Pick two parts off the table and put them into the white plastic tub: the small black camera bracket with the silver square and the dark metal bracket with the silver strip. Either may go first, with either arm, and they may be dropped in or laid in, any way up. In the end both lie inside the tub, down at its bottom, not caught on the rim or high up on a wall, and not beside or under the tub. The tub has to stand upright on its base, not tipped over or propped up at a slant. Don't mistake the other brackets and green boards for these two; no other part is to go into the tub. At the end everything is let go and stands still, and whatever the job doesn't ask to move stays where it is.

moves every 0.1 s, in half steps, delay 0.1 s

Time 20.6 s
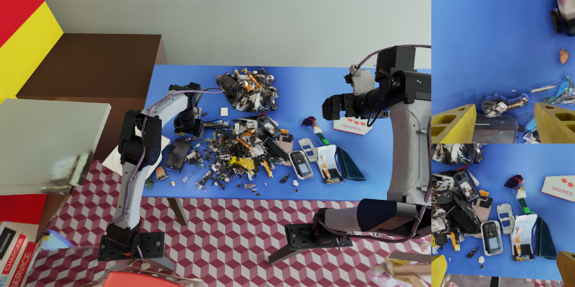C558 R595636363497587550600498508094 L475709389501600501597499477050

L497532490494500502500
L497528490494500502500
L496528488494500502500
L496528488494500502500
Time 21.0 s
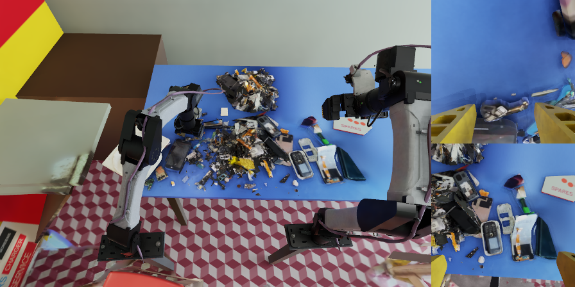C558 R595636363497587550600498508094 L475710389501600502597499478050

L495528486492500503500
L497522490494500502500
L498514494
L499506496
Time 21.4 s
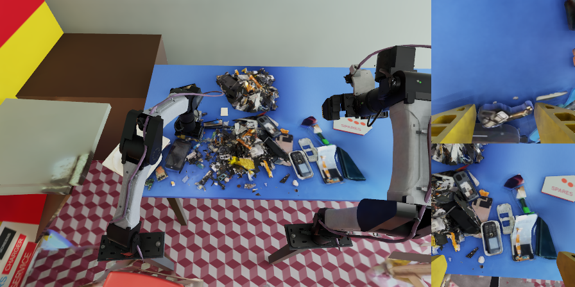C558 R595636363497587550600498508094 L475713388500600500597499478050

L499504496
L499504496
L499504496
L499504496498500501493
L499506496498500501493
L499504496498500501493
L499504496
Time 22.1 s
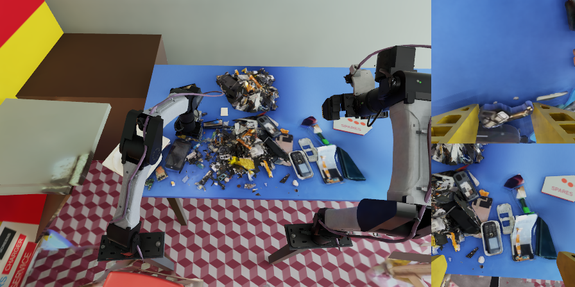C558 R595636363497587550600498508094 L475713388500600500597500478043

L499504496498500501495
L499504496
L499506496498500501460
L499504496498500501460
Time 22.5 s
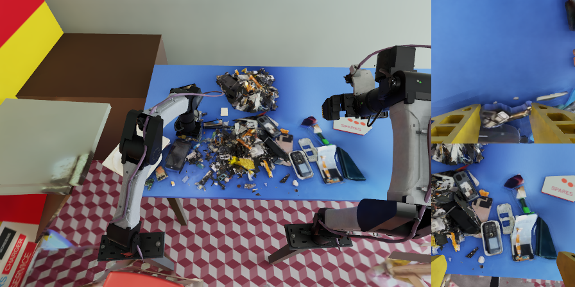C558 R595636363497587550600498508094 L475713388500600500598500478040

L499504496497500500460
L499504496
L499504496
L500494497
L500482497
L500456497
L500430497
L501398504
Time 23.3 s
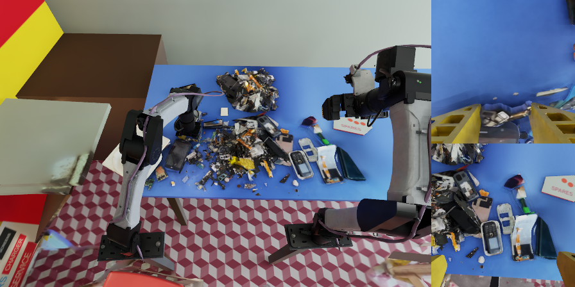C558 R595636363497587550600498508094 L475711387500600498598499478040

L500378503
L498404497
L494438489
L493466485
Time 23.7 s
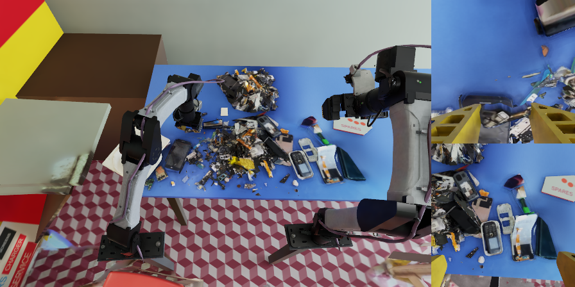C558 R595636363497587550600498508094 L476699390501600500597499478040

L495470491
L497470500
L500474503
L501478507506500498490
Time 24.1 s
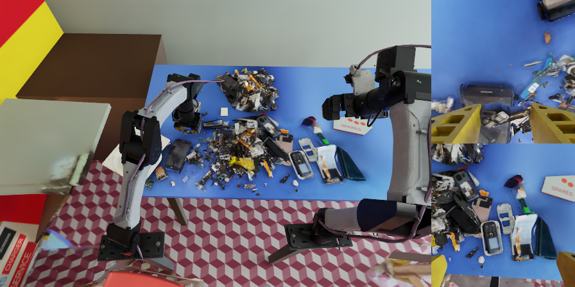C558 R595636363497587550600498508094 L475698387500600496598499478040

L501482504
L501482504
L501484504
L501484504
L501490504
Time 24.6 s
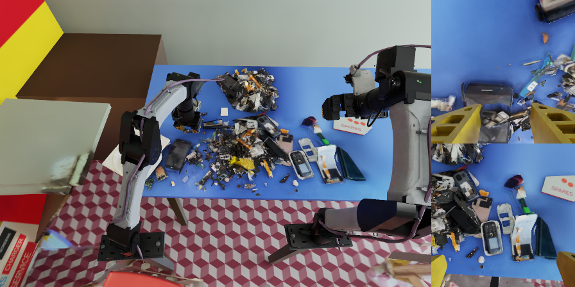C558 R595636363497587550600498508094 L475696388500600497598499478040

L500496503
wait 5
L487476500503506500490
L474450500504512499490
L442430487504512499490
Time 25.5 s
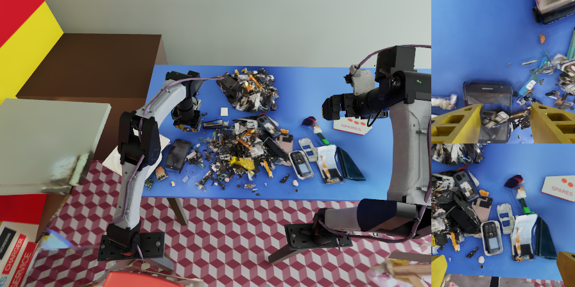C558 R595636363497587550600498508094 L475694388501600499597499477040

L410420476503510500490
L397438461500504500490
L401466450495502504490
L418490450491504505490
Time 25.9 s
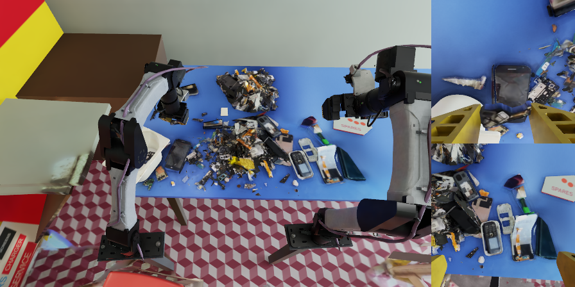C558 R595636363497587550600498508094 L462681386502600505597499476040

L428504449491504505490
L428508449492502503490
L425506449494500502490
L428506449
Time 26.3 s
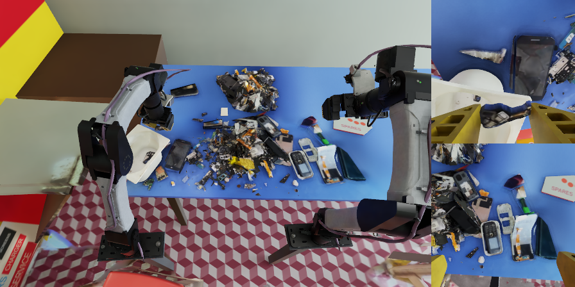C558 R595636363497587550600498508094 L450679377501600501597499477040

L431512447498500501490
L437518445
L443524446498500501490
L451530449
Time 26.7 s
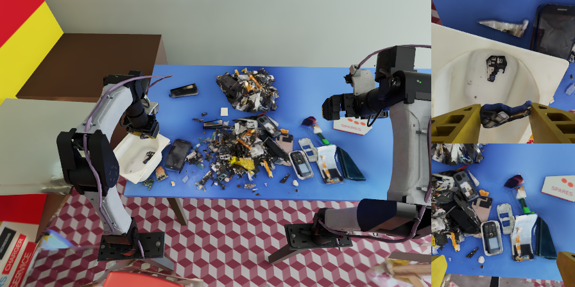C558 R595636363497587550600498508094 L439679368501600501598499479040

L458532452498502501490
L466528463
L477522480
L483524485
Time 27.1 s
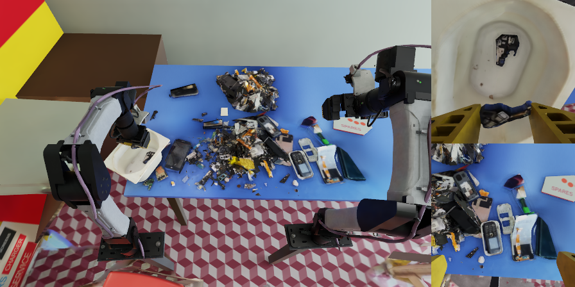C558 R595636363497587550600498508094 L433681360501600501598499480040

L485528484
L484532479496504501490
L485528481496504501490
L487526487
